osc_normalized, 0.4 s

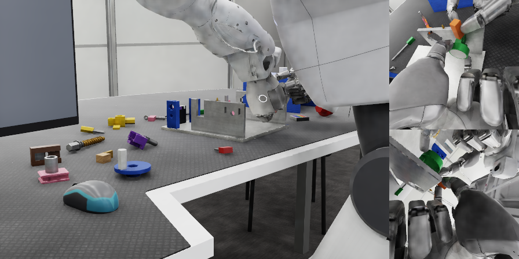R 321 -154 103, 45 82 -35, -87 49 2, 9, tips -46 -88 191, -46 -105 193, -28 -79 94, -8 -80 88, 11 -86 81. L 317 -125 69, 36 -91 -20, -54 -2 -84, 37, tips -51 77 191, -51 126 193, -26 85 90, -5 87 85, 13 92 75. Camera -397 926 251, 67 -72 -20, -73 -68 0

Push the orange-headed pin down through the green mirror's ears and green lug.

[-0.005, 0.000, -0.011, 0.005, 0.010, 0.001, 0.18, -0.046, 0.086, 0.033, -0.028, -0.081, 0.027, 0.000, 0.000, 0.000, 0.000, 0.000, 0.000, 0.000, 0.000, 0.000, -0.001, -0.002, 0.001, 0.000, 0.000, 0.000, -0.14, -0.021, -0.041, 0.008, -0.015, 0.037, 0.005, 0.000, 0.000, 0.000, 0.000, 0.000, 0.000, 0.000, 0.000, 0.000]
